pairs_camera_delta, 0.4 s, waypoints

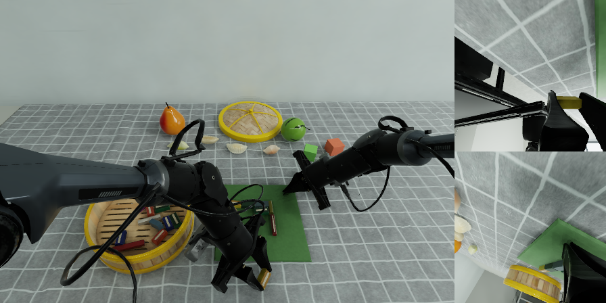R 152 100 610, -60 52 61, 31 85 -42, 0. L 58 226 450, 51 79 34, 53 -60 60, 31. Camera 507, 0 -73 -68

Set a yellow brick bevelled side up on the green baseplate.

R: position x=+0 y=+0 z=+0 rotation rx=+0.0 ry=+0.0 rz=-0.1 | L: position x=+4 y=+6 z=+6 rotation rx=-2.3 ry=-0.1 rz=-1.9 grip=-5
